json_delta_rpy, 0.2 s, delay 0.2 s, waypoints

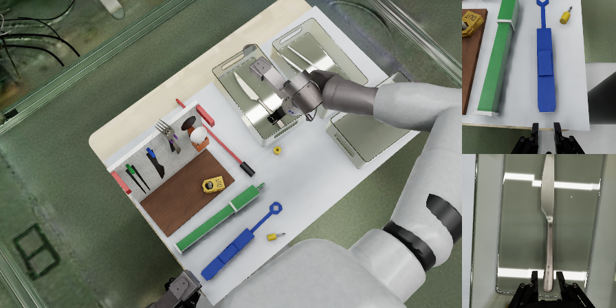R 399 -376 42, 23 1 -97, 0 -100 -1, 24. L 192 85 46, 4 -67 -75, -100 -6 -1, 20. Camera 109 34 1206, 23 -20 -95, -64 -77 0

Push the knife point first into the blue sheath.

{"right": {"position": {"x": -1.3, "y": -1.6, "z": -8.7}, "rotation": {"roll": -0.2, "pitch": 0.1, "yaw": 0.3}}, "left": {"position": {"x": 0.5, "y": -0.2, "z": -0.2}, "rotation": {"roll": -0.2, "pitch": 0.1, "yaw": 0.3}}}
